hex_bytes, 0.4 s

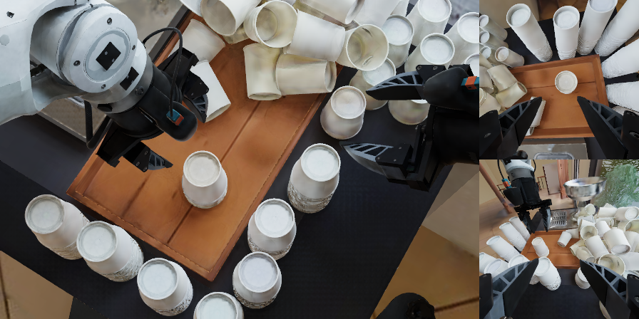R 141 771 263, -77 57 27, 42 15 89, 70. L -70 834 267, 32 94 -11, -61 11 -79, 61. Camera 959, 0 96 28, 100 0 0

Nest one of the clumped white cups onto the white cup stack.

8008008008008008001C57D86FE8137AE4C997B392
